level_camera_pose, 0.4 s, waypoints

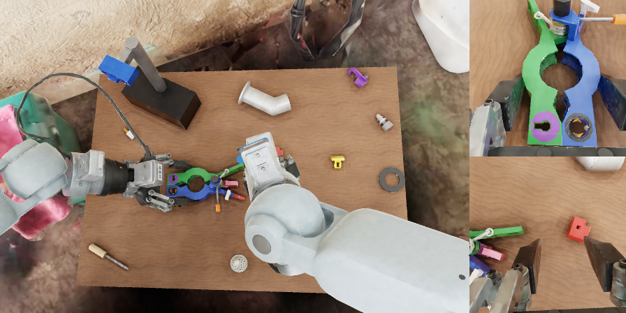R -28 811 205, -9 87 48, 94 -8 32, 42. L -175 854 176, 76 64 4, 5 0 -100, 63. Camera 967, -11 96 26, 99 11 0
R493703301491587548594492532042 L456714294576564504505500400063

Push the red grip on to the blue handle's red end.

R496702302499582558600497505042 L456714294576564504505500400049
